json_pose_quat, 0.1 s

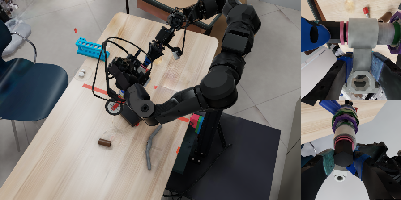R 311 -33 258, 33 69 -64, -38 72 58, 21. L 350 -3 248, 0 -68 -73, 34 69 -64, 20. Camera -20 739 1240, 21 -52 -83, -93 -38 0
{"right": {"position": [0.311, -0.033, 0.258], "rotation": [0.232, -0.121, 0.899, 0.352], "gripper": 0.021}, "left": {"position": [0.350, -0.003, 0.248], "rotation": [0.063, 0.159, 0.917, -0.360], "gripper": 0.020}}

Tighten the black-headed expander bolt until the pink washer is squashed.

{"right": {"position": [0.310, -0.034, 0.259], "rotation": [0.218, -0.093, 0.902, 0.360], "gripper": 0.000}, "left": {"gripper": 0.000}}
